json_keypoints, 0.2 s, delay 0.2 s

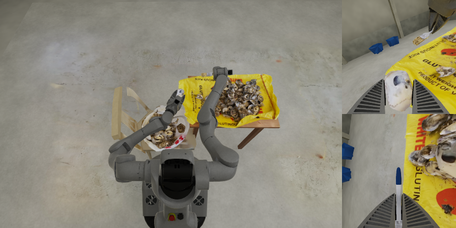R 823 -332 107, 63 -14 -77, -78 -9 -62, 12. L 636 -38 100, 87 -31 -37, -43 -85 -31, 58. Camera -153 11 1285, 46 1 -89, 1 -100 -1
{"right": {"points": [748.1, -315.2, 198.4, 835.6, -330.9, 116.3, 811.0, -333.8, 96.7]}, "left": {"points": [531.1, -0.7, 144.7, 619.2, -71.0, 88.1, 652.9, -5.1, 112.1]}}

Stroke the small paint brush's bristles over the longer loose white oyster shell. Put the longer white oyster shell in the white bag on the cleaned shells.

{"right": {"points": [745.2, -314.7, 165.7, 826.2, -336.3, 78.8, 806.2, -332.9, 63.1]}, "left": {"points": [452.4, 74.7, 103.4, 542.2, 12.2, 43.9, 566.2, 73.7, 53.0]}}
